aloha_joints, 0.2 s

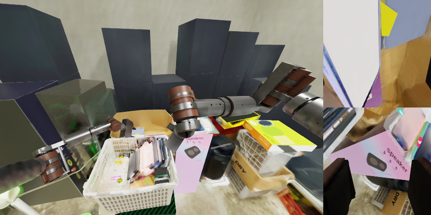R joints 13 91 12 -96 60 115 46, 536 -79 1061, 70 -7 -71, 55 -58 60, 35. L joints -137 -72 143 -63 -39 51 -133, 858 233 770, 49 -33 -81, 86 2 51, 66. Torso joints 426. Base. Camera 147 -1 1416, 87 0 -49, 0 -100 0
[-2.395, -1.253, 2.488, -1.093, -0.686, 0.883, -2.313, 0.91, 0.224, 1.589, 0.201, -1.675, 1.044, 2.003, 0.796, 0.48, 0.426, 0.000, 0.000, 0.000]

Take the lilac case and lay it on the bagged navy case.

[-2.388, -1.237, 2.491, -1.140, -0.674, 0.903, -2.341, 0.91, 0.224, 1.589, 0.201, -1.675, 1.044, 2.003, 0.796, 0.47, 0.426, 0.000, 0.000, 0.001]
